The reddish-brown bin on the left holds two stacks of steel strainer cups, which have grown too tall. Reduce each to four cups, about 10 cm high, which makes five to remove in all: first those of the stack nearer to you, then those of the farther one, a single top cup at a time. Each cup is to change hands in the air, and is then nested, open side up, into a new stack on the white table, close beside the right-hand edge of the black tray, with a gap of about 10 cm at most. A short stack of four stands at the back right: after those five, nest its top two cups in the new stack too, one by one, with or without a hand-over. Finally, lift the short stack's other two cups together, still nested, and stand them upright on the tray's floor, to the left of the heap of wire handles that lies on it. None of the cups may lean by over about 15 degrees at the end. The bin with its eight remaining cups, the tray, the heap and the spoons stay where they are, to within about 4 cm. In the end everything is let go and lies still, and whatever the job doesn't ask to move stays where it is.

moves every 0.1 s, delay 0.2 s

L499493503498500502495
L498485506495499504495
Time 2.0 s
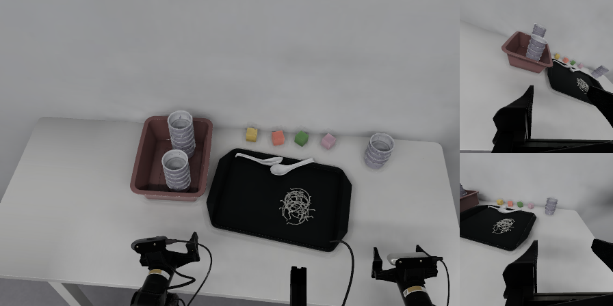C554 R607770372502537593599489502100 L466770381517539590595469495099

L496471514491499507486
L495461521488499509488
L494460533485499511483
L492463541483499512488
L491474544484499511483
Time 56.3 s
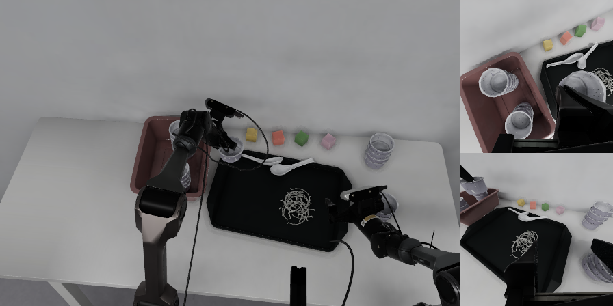C554 R580773413477550584596498527099 L495763452525588540584501446005

R474498500499493500500 L528501486502511499496
R473498500499492500500 L529501486502511499496
R469499500499491500500 L532502484502512499496
R463499500499489500500 L537504480501514499496
R472499500499492500500 L529502485501510499496
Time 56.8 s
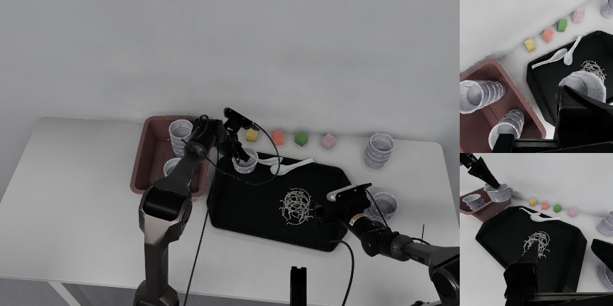C554 R569773413468550580593499538099 L506767445531588536574501432005

R472498499499492500500 L528503485501510499496
R470498499499492500500 L529505485501511499496
R468498499500491500500 L531506483501512499496
R472498499500492499500 L529507485500511499496
R477498500500493500500 L524507488500509499496
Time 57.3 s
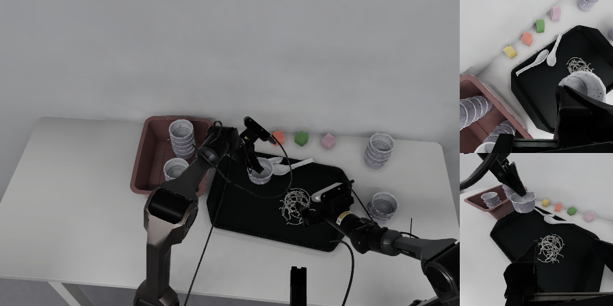C554 R557773413459550576587499548099 L518769438537588530561502421005

R481497500499494500500 L519507490500507500496
R484498500499495500500 L516505492500506500496
R486498500499496499500 L514505493500504499496
R488499500 L512504495500504499496
R489499500500497500500 L510503495500503499496
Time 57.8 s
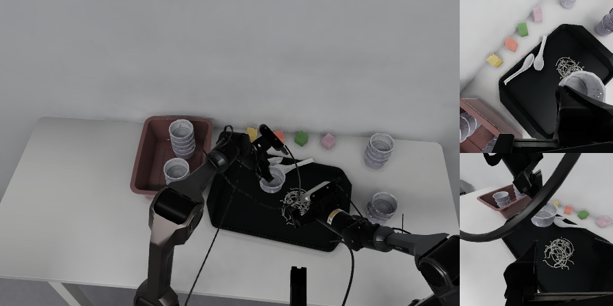C554 R549773413452550572583499556099 L526771434540588526552502414005

R490499500 L510503495499503500496
R491498501500498500500 L510503495499503500496
R490496501 L509503496
R493495502 L507501498
R495496501 L505499499
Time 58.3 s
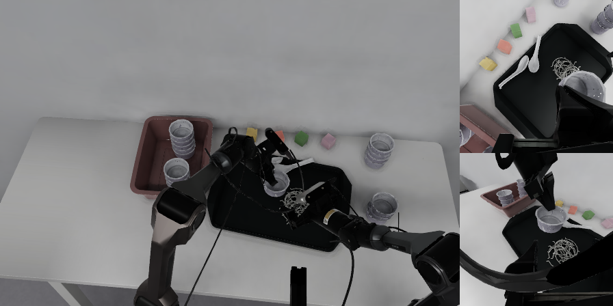C554 R546774412451551571581499558099 L529773432541588524548501412005

R496497502 L504498500
R497497502 L503498500
R497498502 L503498500
R497498501 L503498500
R497498501 L503498500
L502499499
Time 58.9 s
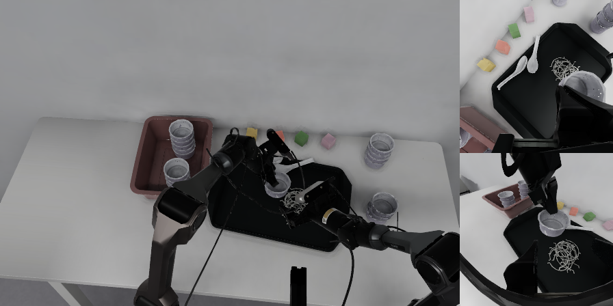C554 R545773412450550571581499559099 L530773431541588523547501412005

hold
hold
hold
hold
hold
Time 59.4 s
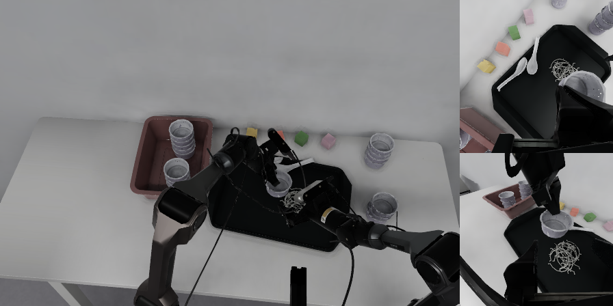C554 R545772413450550570581498559099 L531773431542588523547501412005

R494501506
R488502513
R481502520
R477502525
R479502523
R483502520
R487501516
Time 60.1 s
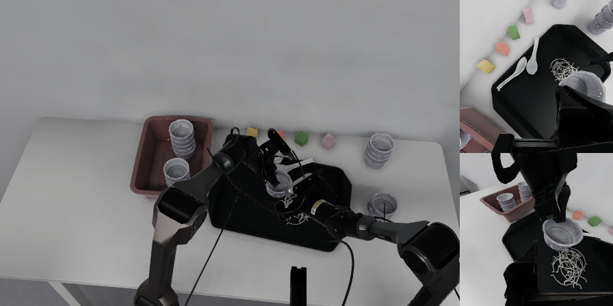C554 R538773420450550570581498559099 L531773431542588523547501412005

R489500515
R493500509499500500491
R497500504499500500491
R500500501500500500495
hold
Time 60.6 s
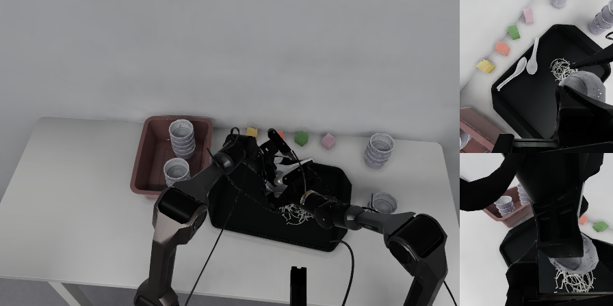C554 R533774426450551570581499559093 L531773431542588523547501412005

hold
hold
R500499500500500501475
R500499500500500501475
R500499501500500500487
R499499500500500500491
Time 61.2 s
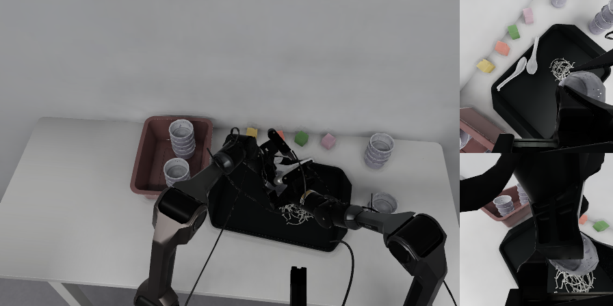C554 R533774426450551570581499559079 L531773431542588523547501412005

R499499500500499500491
R499499500500499500491
L500500501501500500518
L500499501501501500518
L496492499501500500512
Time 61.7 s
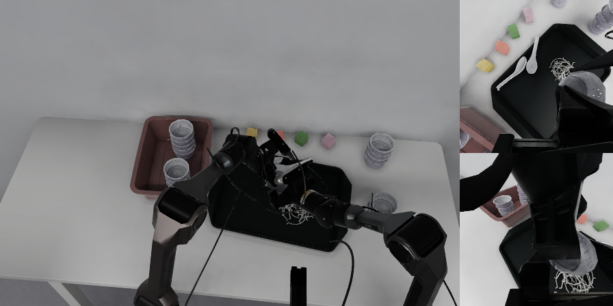C554 R533774426450551570581499559076 L531773431542588523547501412007

L492485498
L486478498
L481473498
R508500499501502500490 L470479507500494500500
R515500498501504500490 L462485516501488500500
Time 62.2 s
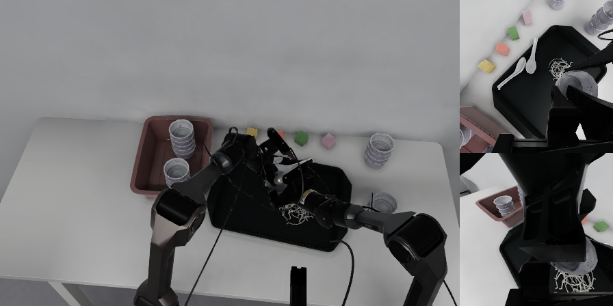C554 R533774426450551570581499559076 L530770430542588523546501411021

R515500498501504500490 L469491515501489500500
R525497499502507501490 L467496516500487500500
R534495499504509502490 L463499520501485501500
R538495500504510502490 L462499522501485501500
R542495500504511502490 L460499524502484501506
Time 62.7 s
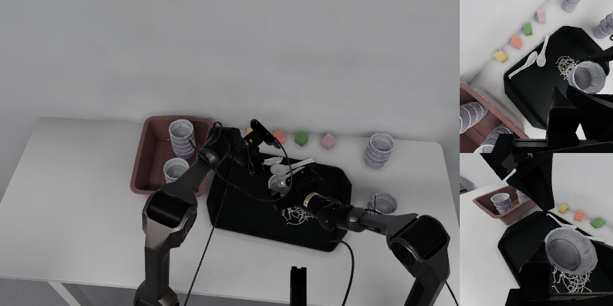C554 R537775424452552571582499557076 L519766434540588527557499418021

R546495499505512501490 L458498524502483501506
R545495499505512501490 L460499523502484501500
R546495499505512501490 L459499523502483501500
R548495499505513501490 L458499524501483501500
R546496498504512501490 L460500522501484501500
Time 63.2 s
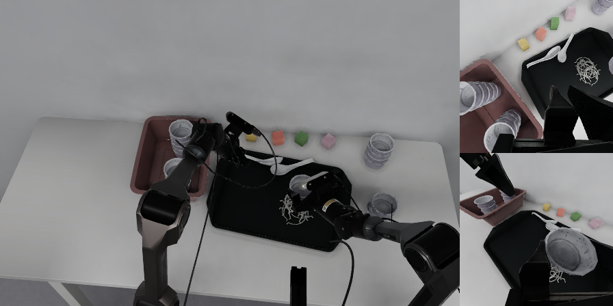C554 R553775423462549579589498545076 L505766443533588535573500431026

R547496498504512501490 L459500524501484501500
R548496498504513501490 L459502525501483501500
R545496497505512502490 L461502525501484501500
R546496497505512502490 L459502525502484501500
R548497496505513502490 L458501526502483501500
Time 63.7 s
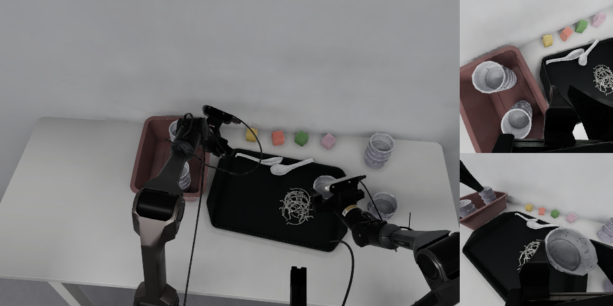C554 R570774422474545585595497531076 L491767451525588540586500448026

R544497496504511501490 L460501524502484501500
R544497495504511501490 L459501525501483501500
R545498495504511501490 L457501525501483501500
R543498495505511501490 L459501523501484501500
R542499495505511500490 L458502521500484502500
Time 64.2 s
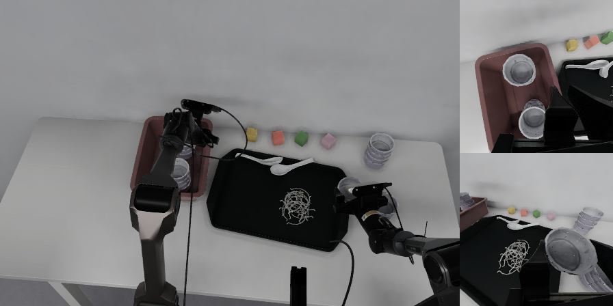C554 R588774420487542590599498515076 L477768460516588545595500468026

R540499495505510500490 L461502519500485502500
R536499495504509500490 L463502517500486501500
R529499495503507501490 L469502513499488501500
R524500495502506501490 L473501510499490501500
R520500495502505500490 L477501508499492502500
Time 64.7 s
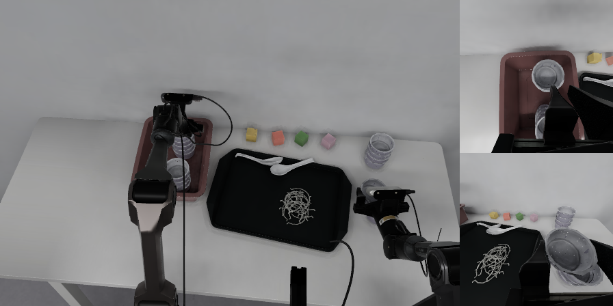C554 R603774419499538593600498502076 L465769468506587548599500487026

R517500496502504500490 L479501507499493502500
R514500496502504500490 L481501506500494502500
R512501496502503500490 L482501505500494501500
R511502496501503500490 L483501505500495501500
R512503496501503500490 L483500505500495501500
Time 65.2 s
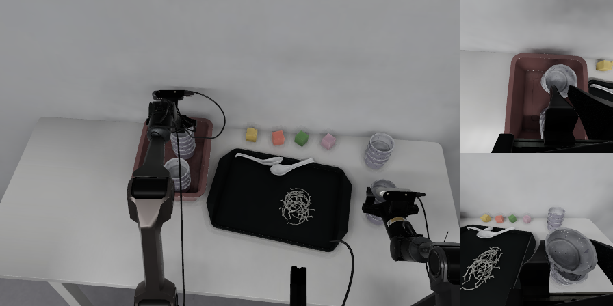C554 R609774418504536593600498496076 L459769471502588548600500495026

R512503496500503500490 L483500505499495502500
R509503496 L485500503499496502500
R505503496 L488500501499497502500
R504503496 L490500500
R503503496 L491500500
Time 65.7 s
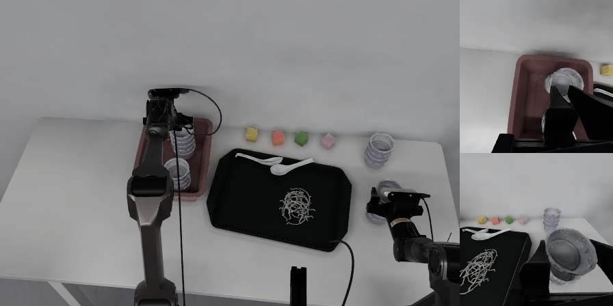C554 R613774418506535593600498494076 L456770473500588548600500499026

R503503496 L491500500
R503503496 L491500500
R503502498 L492500500
R502500499 L495500500
L498500500
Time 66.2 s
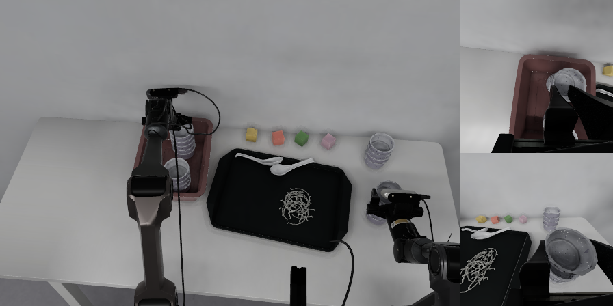C554 R613774417507536593600498493076 L455770473499588548600501500026

hold
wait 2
R501504500
R502508500
R501511500
R500511500
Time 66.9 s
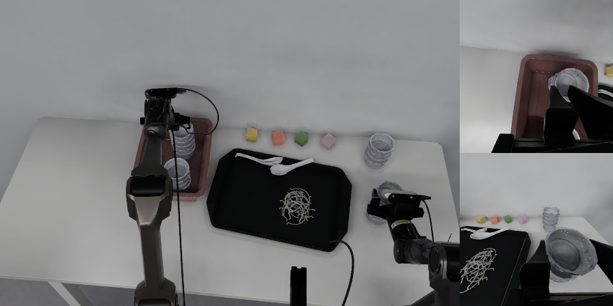C554 R613775417507535593600498493076 L454770473498588548600502501026

R499511500 L500504502
R499511500 L499507504
R499511500 L499510506
R499511500 L499511507501499500500
R499508495 L499511508
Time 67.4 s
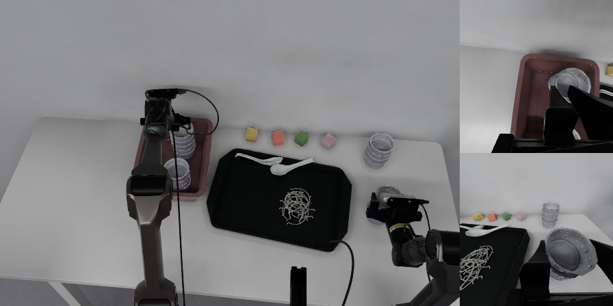C554 R614780417508536593600498492076 L454771474498588547600502501026

R498505491 L499511508
R498505494496500500490 L500511507
R498506499490499501490 L500512505
R499508502486499501490 L500509503
R499508504484500501490 L500506502
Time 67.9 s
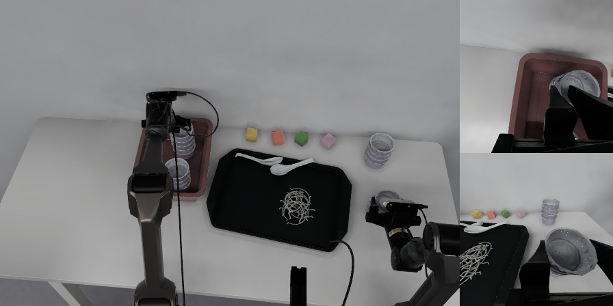C554 R614783415508537592600499492076 L453776476497588547600502502026

R499505506489500501490 L500503501
R499502506494500501490
R499501504 L500501501501500500494
R499500503 L500501501501500500494
R499500502498499500525 L500501501501500500476
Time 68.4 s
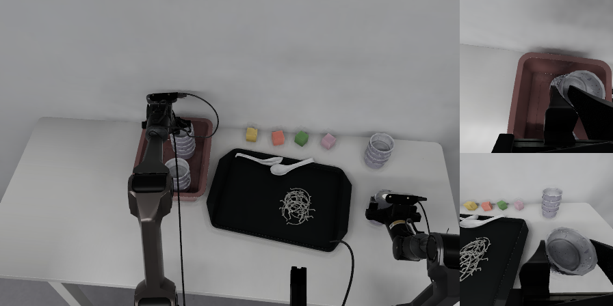C554 R614785416508549587600499492076 L453778476497588547600502502025

R498501502499499500525 L500500501501500500479
R498500502499499500516 L500499500500500500493
R498499502 L500499500500500500495
R498499502 L500500499500500500495
R498500501 L500500499500500500495
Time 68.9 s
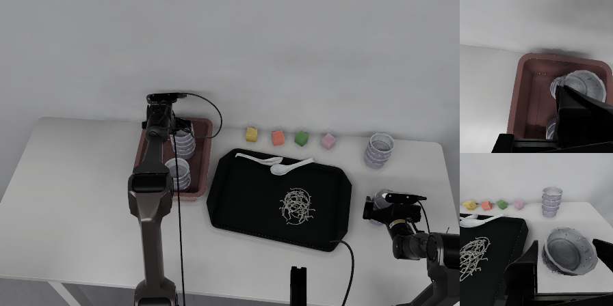C554 R614785416507550586600499492099 L453778476497588548600502502005

L501500500
R499492499 L500490500
R499486498 L500481500
R500477496 L500468500
R499472495 L500459500
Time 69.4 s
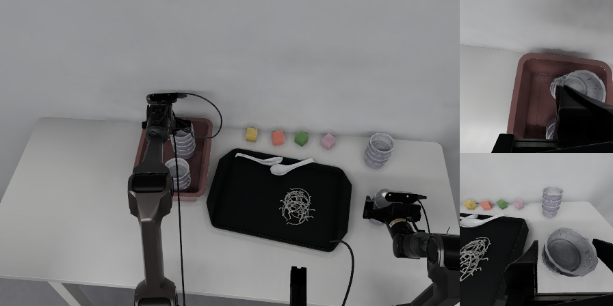C554 R614784417507551586600499492099 L453777476497588548600502502005

R499469494 L507459495500503500495
R499469493 L514463490500506500495
R490478494499498500500 L527475484500511500495
R482487496499495500500 L536484481501515500495
R477492497500494500500 L544490479501517499496
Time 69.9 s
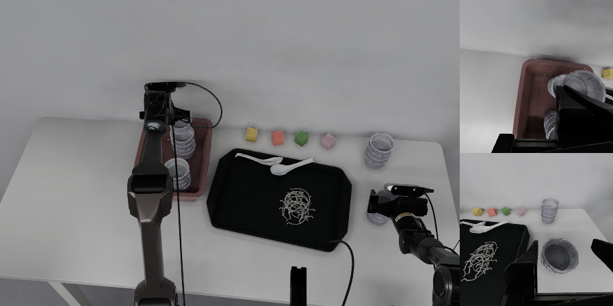C554 R614773415507550586600498492099 L454766476497588547600502501005

R473495498500492500500 L547494479501518498496
R468498498501491500500 L546494480502517498496
R465500498500490500500 L546494480502517499496
R476500499501493500500 L534493487502512499496
R476500499501493500500 L533495487502513499496
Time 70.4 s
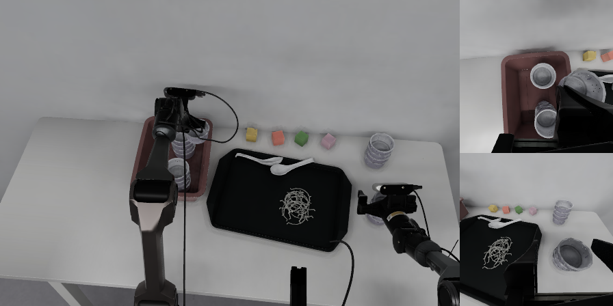C554 R602770414497551586600499504099 L469764466508589545598502479005

R471501499501492500500 L536496484502514498496
R465501499501490500500 L541498481502516498496
R465502500501490500500 L546499480502517498496
R465501501501490500500 L546500479503517498496
R464500501501490500500 L545501479503517498496
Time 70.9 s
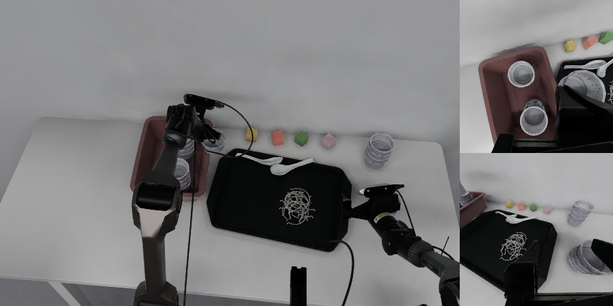C554 R590771413486552584598499517099 L482765459516589543592502461005

R476499501501494500500 L532498486502512498496
R476500501502494500500 L532498486502512499496
R472501501502493500500 L536499484502513499496
R466501501502491500500 L542501480502516498496
R476499502501494500500 L533499485502512498496
